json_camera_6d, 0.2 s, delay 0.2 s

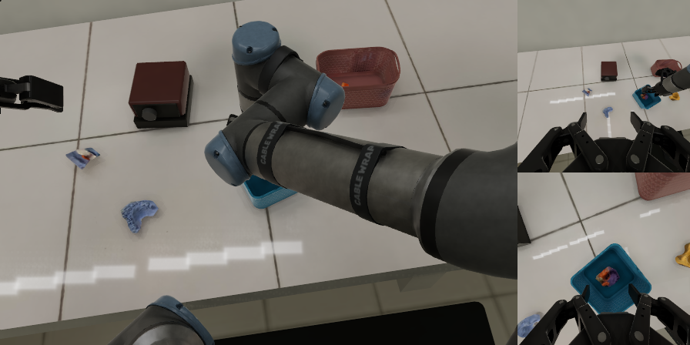R 14 -44 921, 6 50 86, 97 16 -16, 79. L -317 -92 594, 8 3 100, 100 -2 -8, 88. Camera 866, -6 -51 -86
{"right": {"position": [0.014, -0.044, 0.921], "rotation": [0.218, -0.849, 0.482, 0.974, 0.157, -0.164], "gripper": 0.079}, "left": {"position": [-0.317, -0.092, 0.594], "rotation": [-0.022, -0.999, 0.037, 0.997, -0.025, -0.079], "gripper": 0.088}}

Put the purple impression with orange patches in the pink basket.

{"right": {"position": [0.017, -0.030, 0.946], "rotation": [0.251, -0.844, 0.474, 0.966, 0.188, -0.178], "gripper": 0.085}, "left": {"position": [-0.317, -0.092, 0.594], "rotation": [-0.022, -0.999, 0.037, 0.997, -0.025, -0.079], "gripper": 0.088}}
